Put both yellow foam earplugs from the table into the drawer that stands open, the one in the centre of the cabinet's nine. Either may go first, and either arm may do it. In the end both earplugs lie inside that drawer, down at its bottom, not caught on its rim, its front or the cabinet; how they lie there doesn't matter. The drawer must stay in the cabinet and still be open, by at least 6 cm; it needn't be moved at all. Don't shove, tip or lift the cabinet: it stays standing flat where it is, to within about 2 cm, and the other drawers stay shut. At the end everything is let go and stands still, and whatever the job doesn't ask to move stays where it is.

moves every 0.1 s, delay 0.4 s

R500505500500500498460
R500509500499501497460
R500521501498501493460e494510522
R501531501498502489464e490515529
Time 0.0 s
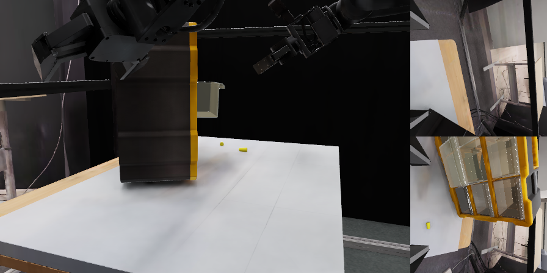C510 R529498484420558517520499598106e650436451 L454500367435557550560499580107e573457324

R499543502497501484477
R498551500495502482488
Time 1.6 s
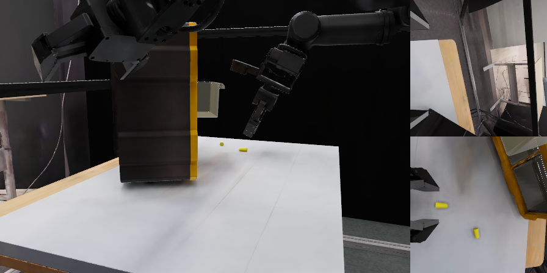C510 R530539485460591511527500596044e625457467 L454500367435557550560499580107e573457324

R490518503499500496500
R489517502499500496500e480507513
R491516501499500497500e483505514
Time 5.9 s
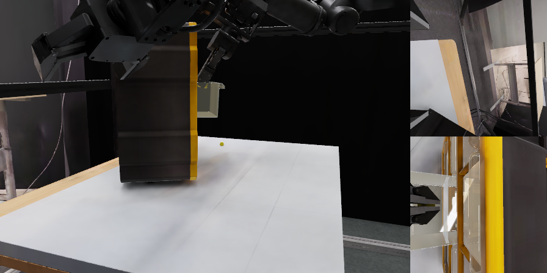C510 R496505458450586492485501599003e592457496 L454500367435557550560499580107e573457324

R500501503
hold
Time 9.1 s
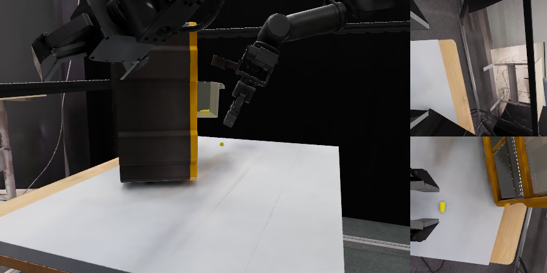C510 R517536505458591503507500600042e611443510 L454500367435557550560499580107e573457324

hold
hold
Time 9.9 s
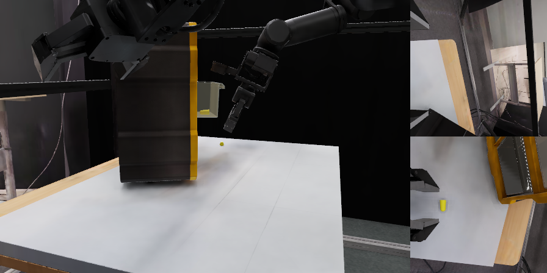C510 R517539506458591503508500600042e610445509 L454500367435557550560499580107e573457324

R492513500500500497500
R490518501500500496500
R490518500499500496500
R491515500499500497500
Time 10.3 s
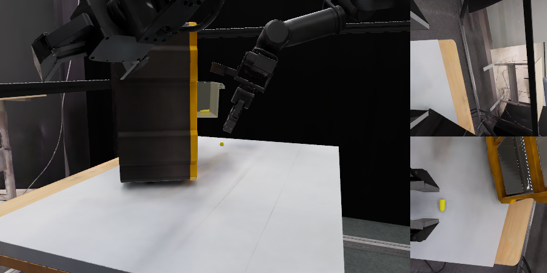C510 R516540506459591503508500600042e609446509 L454500367435557550560499580107e573457324

R493512501
R495510500500500498500
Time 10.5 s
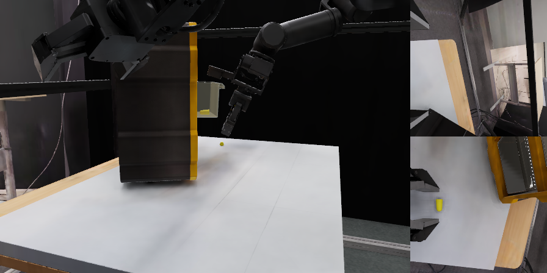C510 R515543506461592503508500600042e605447508 L454500367435557550560499580107e573457324

R497507500500500498490
R498504499500500499490
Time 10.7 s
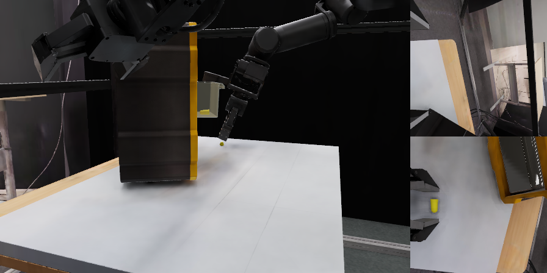C510 R513547506464593503508500600042e601449507 L454500367435557550560499580107e573457324

R500502500500500500461
R501501500500500500466
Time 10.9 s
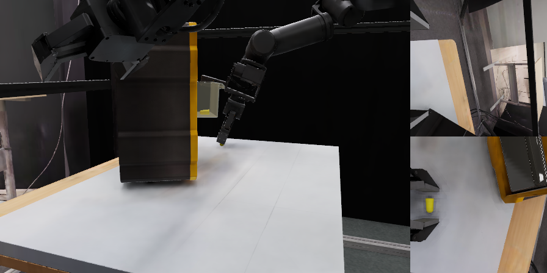C510 R512549507465594503508500600042e599450506 L454500367435557550560499580107e573457324

R501501500500500500479
R502501500500500499485
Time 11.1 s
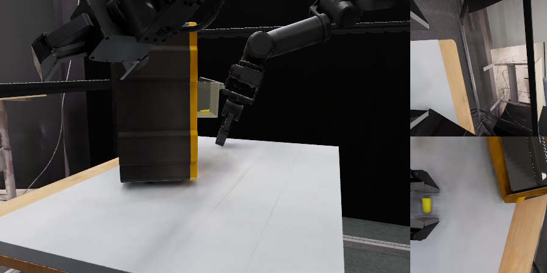C510 R511550507466594503508500600037e597451505 L454500367435557550560499580107e573457324

R502501500500500499485
R502501500500500500485
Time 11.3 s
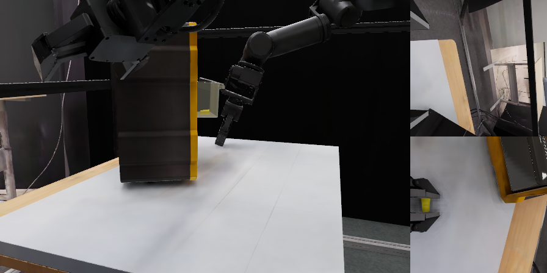C510 R510550507466594503508500600018e597451505 L454500367435557550560499580107e573457324

hold
hold
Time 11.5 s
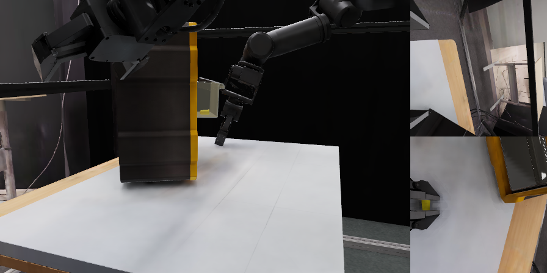C510 R510550507466594503508500600016e597451505 L454500367435557550560499580107e573457324

hold
hold
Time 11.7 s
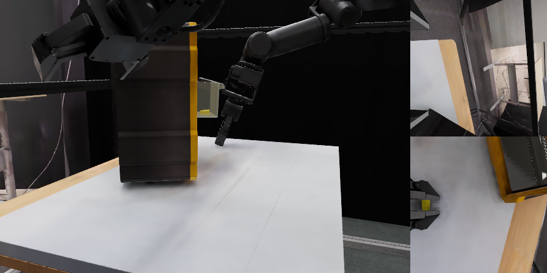C510 R510550507466594503508500600016e597451505 L454500367435557550560499580107e573457324

hold
hold
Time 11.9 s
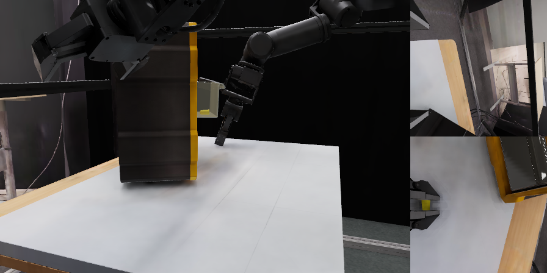C510 R510550507465594503509500600016e597451505 L454500367435557550560499580107e573457324

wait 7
R503496500500499500490
R505491500
R504477498500498502490
R502466496500497504490
R498453491500495505490
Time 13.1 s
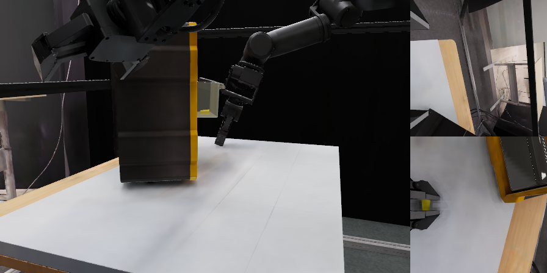C510 R511550507465594503508500600016e597451505 L454500367435557550560499580107e573457324

R495446486500495506490
R489440483500495507490
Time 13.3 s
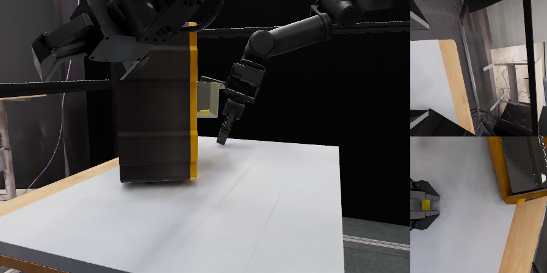C510 R512548506465594502507501600016e599450506 L454500367435557550560499580107e573457324

R489440481500495506490
R487439479500495506490e503498501
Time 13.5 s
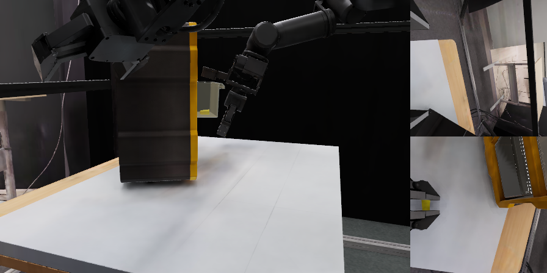C510 R512540505463593501505501600016e603447509 L454500367435557550560499580107e573457324

R486439477500495506490e498503497
R484444473499496506490
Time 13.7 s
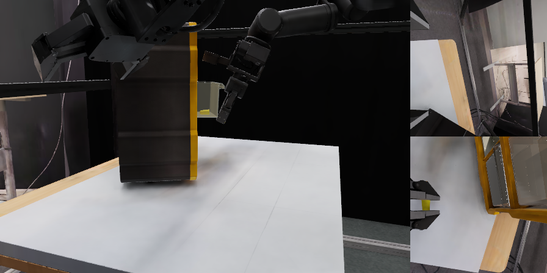C510 R511529501459591499501501600016e606444511 L454500367435557550560499580107e573457324

R483449473499496505490
R482461471500496504490
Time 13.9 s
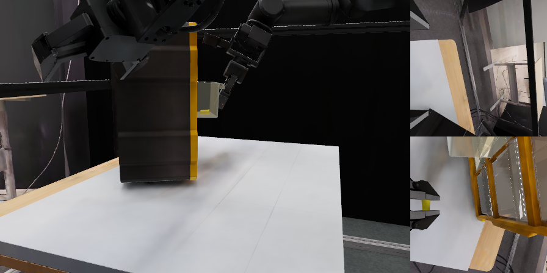C510 R509517497456590498498502600016e607443512 L454500367435557550560499580107e573457324

R480470471500496504490e475505500
R482485467500496503490e476501502
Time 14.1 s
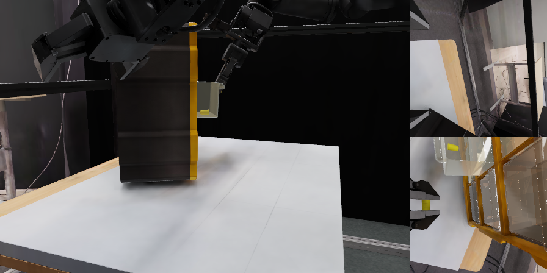C510 R507506492453588496495502600016e607444512 L454500367435557550560499580107e573457324

R484496470501497502490
R489508467500497500490
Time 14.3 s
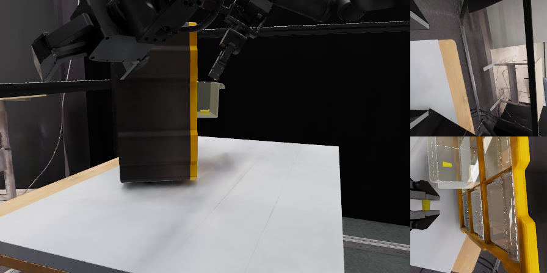C510 R504497486451587494492502600016e603446510 L454500367435557550560499580107e573457324

R491515469
R496522474501498500490e491503496
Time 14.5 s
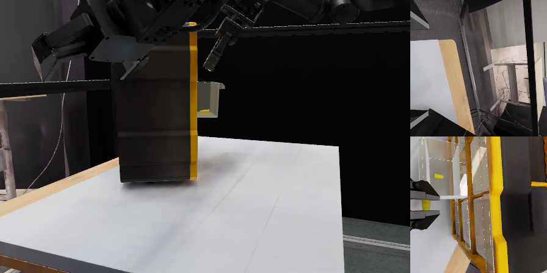C510 R500492480449586493490502599016e598447509 L454500367435557550560499580107e573457324

R499525477501497499490e495500500
R501528486502497498490
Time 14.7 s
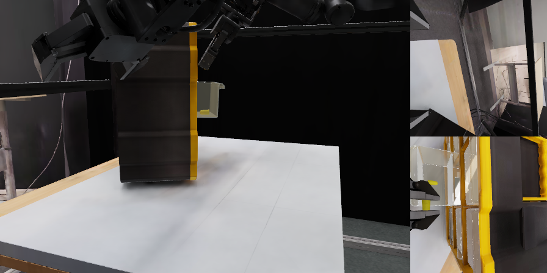C510 R497493474449586492488502599016e594449508 L454500367435557550560499580107e573457324

R497527490
R497519495
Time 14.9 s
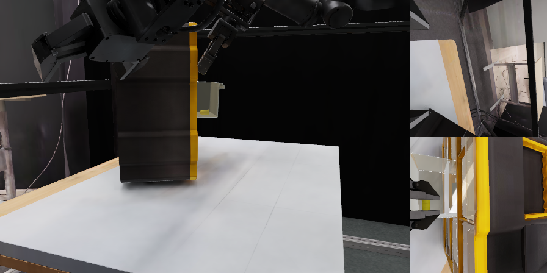C510 R496496468449585492487502599016e592451505 L454500367435557550560499580107e573457324

R498512498500499499490
R497504500
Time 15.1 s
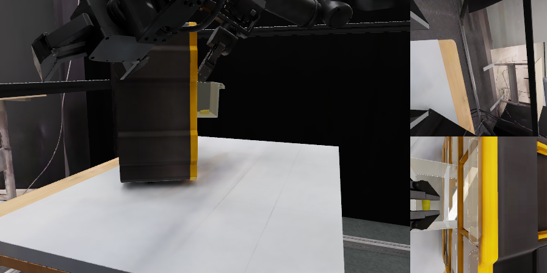C510 R496502464450586492485500599016e591451505 L454500367435557550560499580107e573457324

R498500500
hold
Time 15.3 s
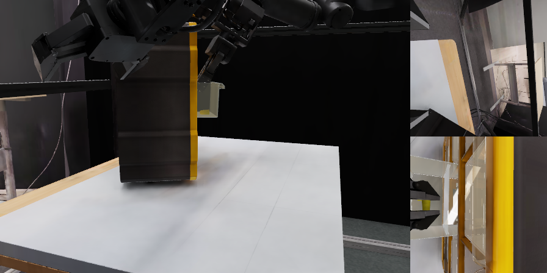C510 R495507463450586492484500599016e590452504 L454500367435557550560499580107e573457324

hold
hold
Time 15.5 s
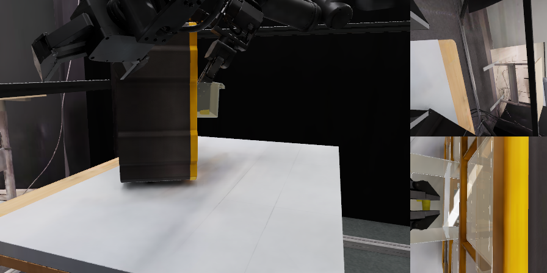C510 R495509463451587492484500599016e590452504 L454500367435557550560499580107e573457324

R500499500500500500519
R500498500500500500519
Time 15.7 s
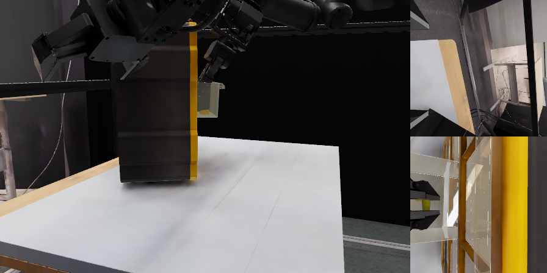C510 R495509463451587492484500599016e590452504 L454500367435557550560499580107e573457324

R501494500500500500516
R501491500500500501505
R504481501500500502500
R510473502500500503500
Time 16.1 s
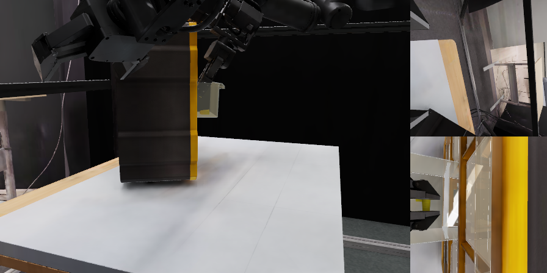C510 R495509462451587492484500599023e590452504 L454500367435557550560499580107e573457324

R514468504499500505500
R519468503499500506500
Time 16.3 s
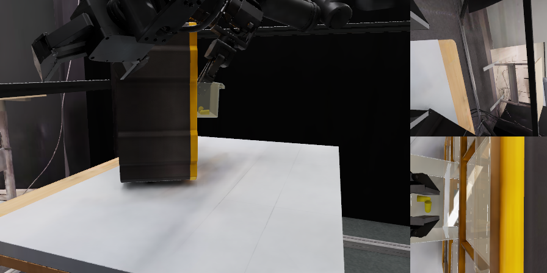C510 R495508462451587492484500599033e590452504 L454500367435557550560499580107e573457324

R525475503499500508509
R529483501499500509509
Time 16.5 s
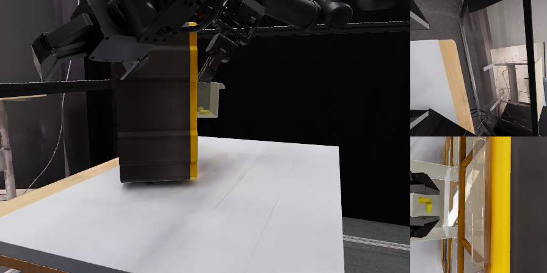C510 R496503462449586491483500599034e591451505 L454500367435557550560499580107e573457324

R526493500499500506506
R519497498499500503500
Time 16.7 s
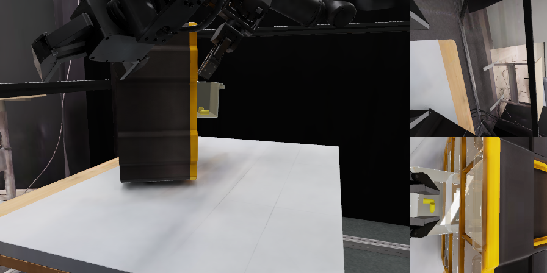C510 R499497463446584491483500599034e595450507 L454500367435557550560499580107e573457324

R509499500
R504500499
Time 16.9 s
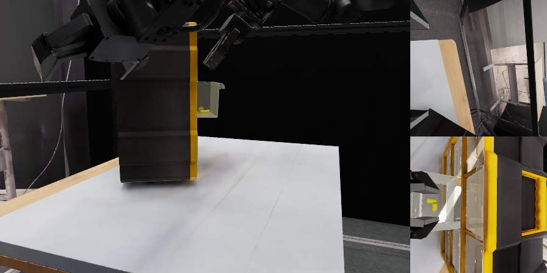C510 R503491463440580490484500599038e603446510 L454500367435557550560499580107e573457324

hold
hold
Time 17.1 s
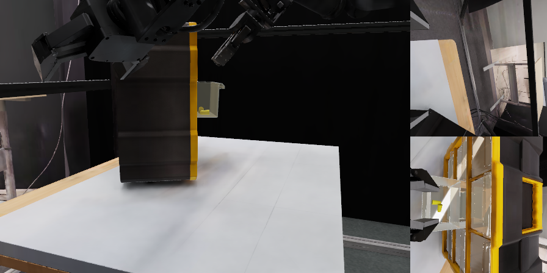C510 R507490463437577490484500599042e609442512 L454500367435557550560499580107e573457324

hold
hold
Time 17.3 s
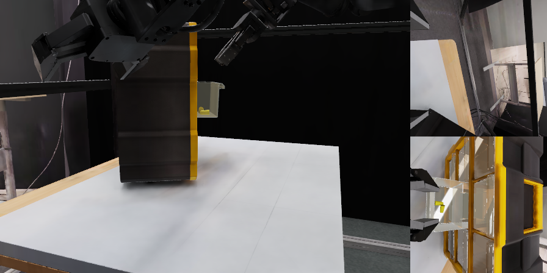C510 R509490463437577490484500599042e611441512 L454500367435557550560499580107e573457324

hold
hold
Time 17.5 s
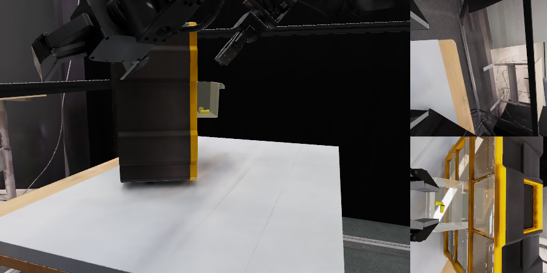C510 R509490463437577490484500599042e611441512 L454500367435557550560499580107e573457324

hold
hold
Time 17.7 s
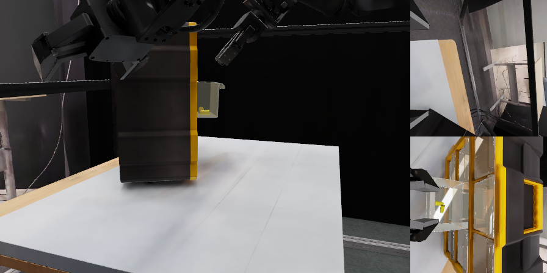C510 R509490463437577490484500599042e611441512 L454500367435557550560499580107e573457324

hold
hold
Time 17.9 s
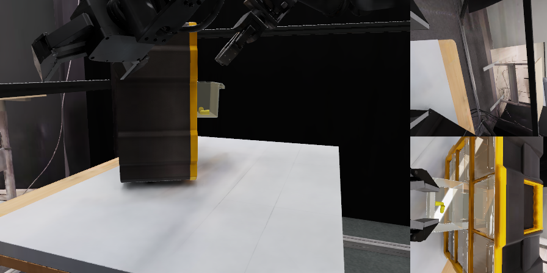C510 R509490463437577489484500599042e612441512 L454500367435557550560499580107e573457324

hold
hold
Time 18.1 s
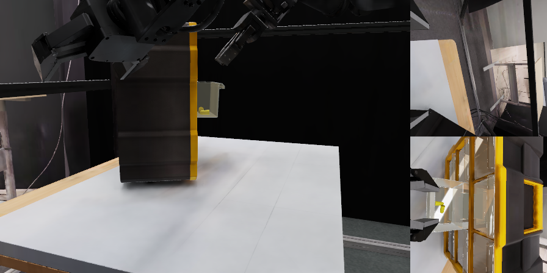C510 R509490463437577490484500599042e612441512 L454500367435557550560499580107e573457324

done
